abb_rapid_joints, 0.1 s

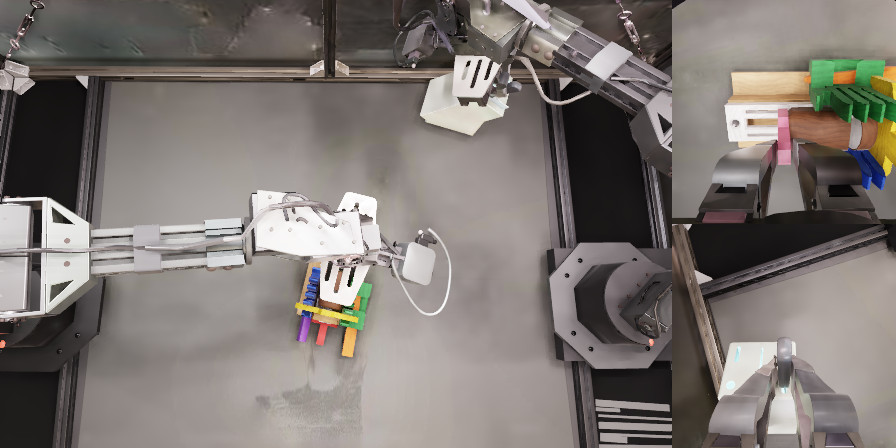R joints -47 26 -13 -16 102 -25, 320 -264 155, -13 -47 -87, -95 32 -3, 10. L joints 7 32 -16 2 73 17, 75 -20 98, 0 -1 -100, -97 24 0, 9. Camera -3 0 769, 18 -2 -98, 0 -100 2
T_ROB_R: MoveAbsJ [-46.9,26.0,-13.1,-16.0,102.3,-25.1], vmax, fine, tool0;
T_ROB_R: g_MoveTo 9.5;
T_ROB_L: MoveAbsJ [6.6,32.2,-16.2,2.0,72.6,17.3], vmax, fine, tool0;
T_ROB_L: g_MoveTo 9.3;

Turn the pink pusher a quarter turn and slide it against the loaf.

T_ROB_R: g_MoveTo 0.0;
T_ROB_L: MoveAbsJ [6.3,32.2,-16.0,1.9,72.6,17.2], vmax, fine, tool0;
T_ROB_L: g_MoveTo 0.0;
